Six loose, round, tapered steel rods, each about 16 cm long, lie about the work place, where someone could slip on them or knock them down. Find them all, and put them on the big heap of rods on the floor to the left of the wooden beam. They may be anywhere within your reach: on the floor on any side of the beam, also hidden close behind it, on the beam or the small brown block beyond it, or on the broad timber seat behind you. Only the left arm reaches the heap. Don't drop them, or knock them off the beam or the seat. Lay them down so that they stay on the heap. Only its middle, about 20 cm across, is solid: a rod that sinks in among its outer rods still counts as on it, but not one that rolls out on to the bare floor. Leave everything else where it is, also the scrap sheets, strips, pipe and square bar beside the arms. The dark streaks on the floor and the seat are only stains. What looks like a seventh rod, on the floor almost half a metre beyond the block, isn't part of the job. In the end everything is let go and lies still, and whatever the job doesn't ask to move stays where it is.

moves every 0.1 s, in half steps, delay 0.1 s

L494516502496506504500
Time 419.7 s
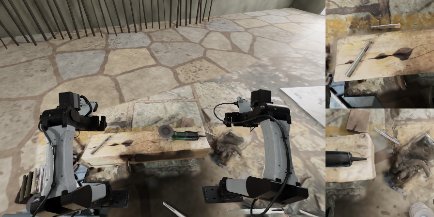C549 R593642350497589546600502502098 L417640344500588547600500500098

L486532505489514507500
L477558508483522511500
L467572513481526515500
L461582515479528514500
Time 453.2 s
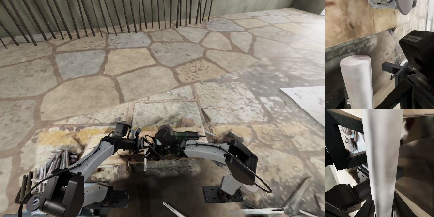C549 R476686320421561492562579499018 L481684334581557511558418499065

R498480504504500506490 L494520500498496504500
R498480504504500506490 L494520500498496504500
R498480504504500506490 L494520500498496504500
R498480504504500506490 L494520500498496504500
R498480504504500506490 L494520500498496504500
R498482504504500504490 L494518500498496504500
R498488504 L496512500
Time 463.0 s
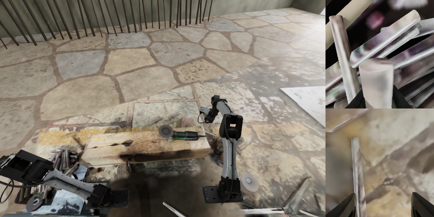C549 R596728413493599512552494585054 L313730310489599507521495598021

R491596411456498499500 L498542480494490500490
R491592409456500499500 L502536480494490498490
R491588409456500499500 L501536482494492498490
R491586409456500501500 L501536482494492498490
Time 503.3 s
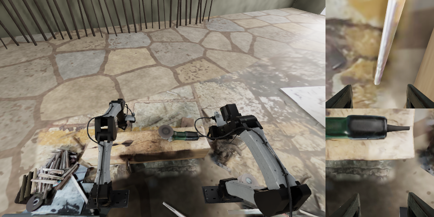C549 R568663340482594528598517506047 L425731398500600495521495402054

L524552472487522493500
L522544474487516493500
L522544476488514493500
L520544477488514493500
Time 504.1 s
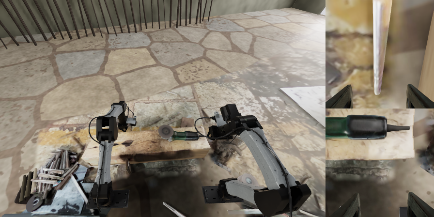C549 R568663340482594528598517506047 L426736396500600492509492401054

L517528481490506493500
L517524483490504493500
L517524481490504493500
L517524481490504493500
L517524481490504493500
L517524481490504493500
L517524481490504493500
L517522483490504493500
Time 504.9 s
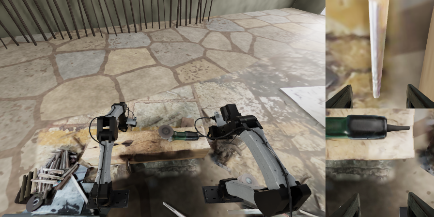C549 R568663340482594528598517506047 L427738396500600491508491401054

L515518485492502495500
L509508489494502498500
L504498494
L502496494
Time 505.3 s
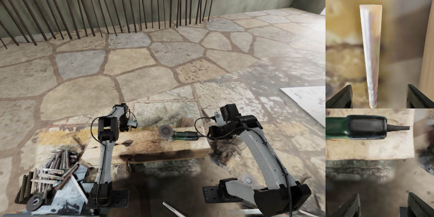C549 R568663340482594528598517506047 L428740394501599489506489401054

L502496494
L502496494
L502496494
L502496494
L502496496
L502498498
hold
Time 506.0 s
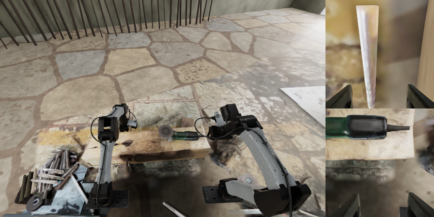C549 R568663340482594528598517506047 L428740393502599487506487401054

hold
hold
hold
hold
hold
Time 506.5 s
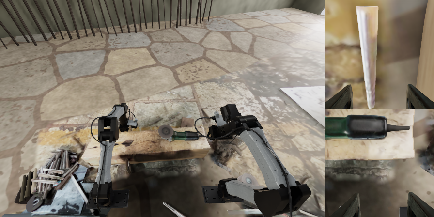C549 R568663340482594528598517506047 L428740394502599488506488401054

hold
hold
hold
hold
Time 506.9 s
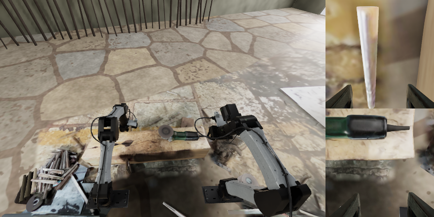C549 R568663340482594528598517506047 L428740394502599487506487401054

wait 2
L502504504508500501500
L503508508514502503500
L505508508516502503500
L502490524522502504500
L499474542528502504500
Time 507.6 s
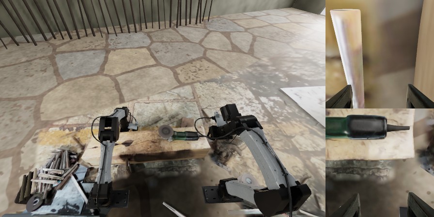C549 R568663340482594528598517506047 L430748389502599485505484401054

L496466546528502504500
L495468544524500504500
L495474538522500504500
L494476532518500503500
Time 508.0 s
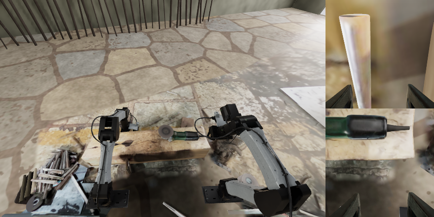C549 R568663340482594528598517506047 L430748392502600491505491401054

L494482526516500505500
L494482526516500505500
L494486522514500505500
L492488519514500505500
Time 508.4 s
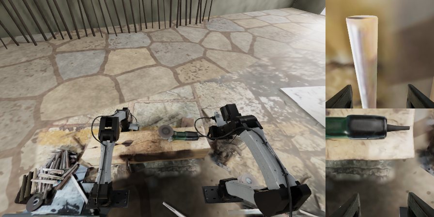C549 R568663340482594528598517506047 L430750393502600493504493400054

L492490521512500505500
L490492519512500505500
L490494519512500505500
L491500517510500505500
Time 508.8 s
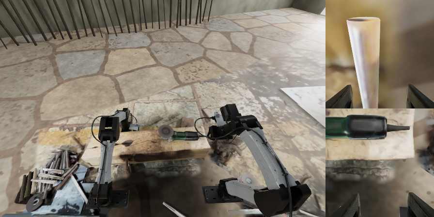C549 R568663340482594528598517506047 L431751394502600495504495400054

L491502513508500505500
L491508511508500505495
L491514509506500504495
L492516505506500504500
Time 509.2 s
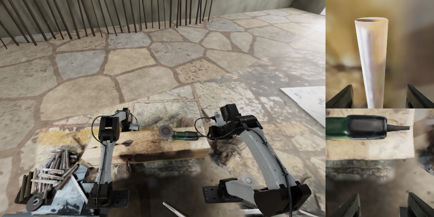C549 R568663340482594528598517506047 L431751395502600497504497400050

L492522501504500504491
L492526499502500504491
L492526499502500504495
L492526499
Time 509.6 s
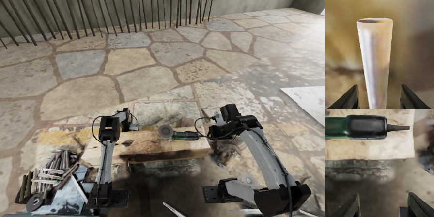C549 R568663340482594528598517506047 L431754395502600497504497400042

L492522501504500504500
L492520503504500504500
L500500500500500500500
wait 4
L500500502500500500460
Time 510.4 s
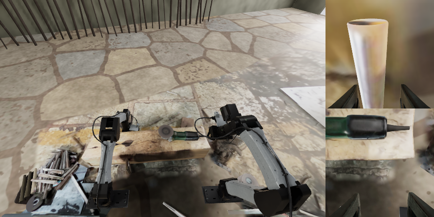C549 R568663340482594528598517506047 L431754394502600496504496400042

L500500502500500500460
L500502498500500500480
L500502498500500500481
L500502498500500500481
